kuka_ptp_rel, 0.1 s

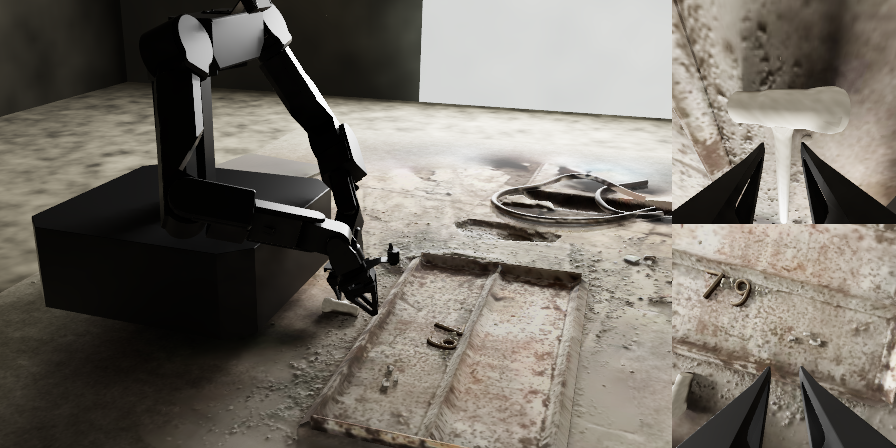R joints -24 34 48 -78 -46 -14 48, 467 -239 147, 43 12 -89, 27 -96 0, 32. L joints 31 -10 -80 59 18 -26 -56, 317 26 27, 5 0 -100, -100 -1 -5, 41. Camera 911 -1661 879, -33 88 -34, 94 35 0

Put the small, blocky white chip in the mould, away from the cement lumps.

R: GRIP(33.4)
L: PTP_REL {A1 0.16, A2 -1.29, A3 0.63, A4 3.32, A5 0.70, A6 -0.23, A7 -2.13}
L: GRIP(43.4)
